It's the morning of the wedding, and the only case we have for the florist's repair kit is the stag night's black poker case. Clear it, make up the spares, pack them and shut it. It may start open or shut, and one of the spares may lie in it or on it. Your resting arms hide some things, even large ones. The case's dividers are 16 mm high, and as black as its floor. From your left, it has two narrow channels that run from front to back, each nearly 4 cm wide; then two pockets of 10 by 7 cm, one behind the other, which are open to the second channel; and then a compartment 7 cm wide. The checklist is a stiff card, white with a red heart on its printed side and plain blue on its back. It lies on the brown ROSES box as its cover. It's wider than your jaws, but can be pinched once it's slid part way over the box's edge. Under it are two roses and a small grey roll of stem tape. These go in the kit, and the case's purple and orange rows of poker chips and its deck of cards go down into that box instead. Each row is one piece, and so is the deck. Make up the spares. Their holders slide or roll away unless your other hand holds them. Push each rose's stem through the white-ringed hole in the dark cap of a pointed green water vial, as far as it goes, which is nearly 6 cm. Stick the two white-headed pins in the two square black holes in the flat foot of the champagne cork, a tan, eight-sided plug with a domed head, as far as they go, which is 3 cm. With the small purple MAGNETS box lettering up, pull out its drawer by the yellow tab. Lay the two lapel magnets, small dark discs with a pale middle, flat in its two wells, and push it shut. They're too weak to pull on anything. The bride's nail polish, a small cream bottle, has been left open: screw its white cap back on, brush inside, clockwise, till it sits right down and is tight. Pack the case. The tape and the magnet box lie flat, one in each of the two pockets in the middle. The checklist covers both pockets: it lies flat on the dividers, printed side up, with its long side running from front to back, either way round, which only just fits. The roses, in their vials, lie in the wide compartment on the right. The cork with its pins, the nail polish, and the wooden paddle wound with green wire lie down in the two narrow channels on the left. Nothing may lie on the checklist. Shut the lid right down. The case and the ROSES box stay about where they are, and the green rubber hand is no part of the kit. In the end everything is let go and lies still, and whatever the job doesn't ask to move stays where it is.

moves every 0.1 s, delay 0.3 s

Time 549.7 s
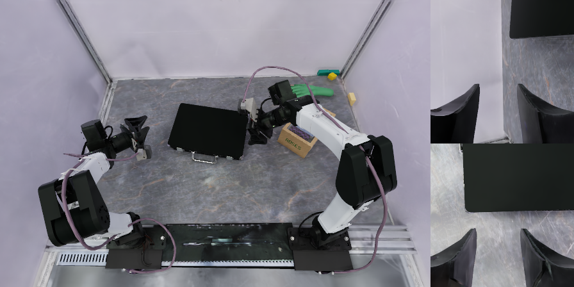C560 R518686364430571512522505598049 L427677375574525562499593464041

R501499503
R501503502
R501503502
R501503501
R500503501
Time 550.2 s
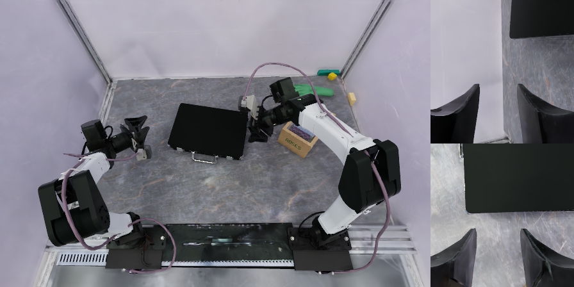C560 R518682365430570515522501598049 L427677375574525562499593464041

R500503501
R500503501
R500502501
R500502501
R500502501
R500502501
R500502500
R500503500
R500503500
R500503500
R501503499
R501503499
R501502499
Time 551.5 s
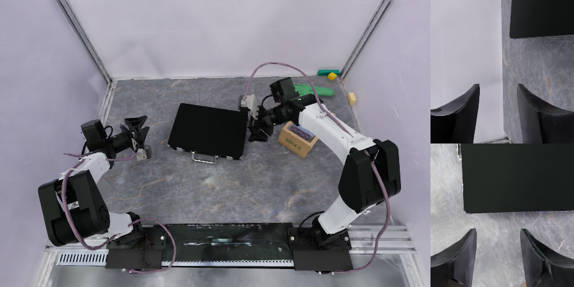C560 R518682365430570515522501597049 L427677375574525562499593464041

R500502499
R500502499
hold
hold
hold
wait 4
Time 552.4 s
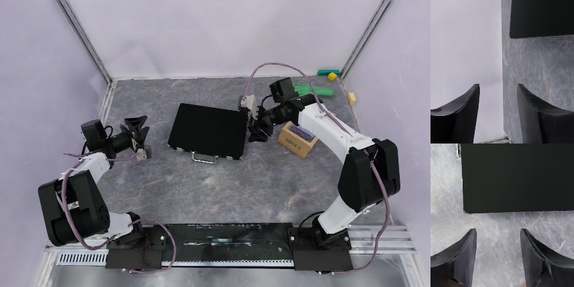C560 R518682365430570515522501597049 L427677375574525562499593464041

hold
hold
hold
hold
hold
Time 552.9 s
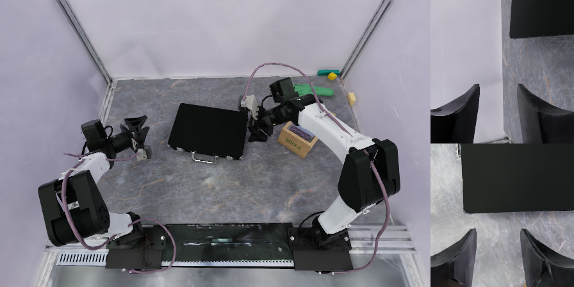C560 R518682365430570515522501597049 L427677375574525562499593464041

hold
hold
hold
hold
hold
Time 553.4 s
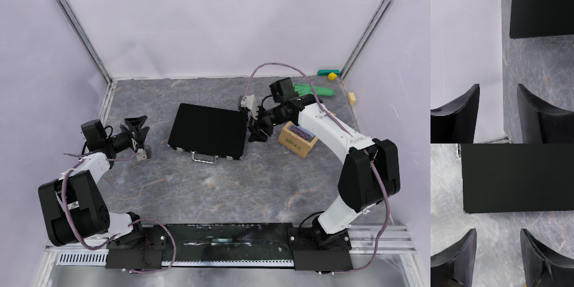C560 R518682365430570515522501597049 L427677375574525562499593464041

done
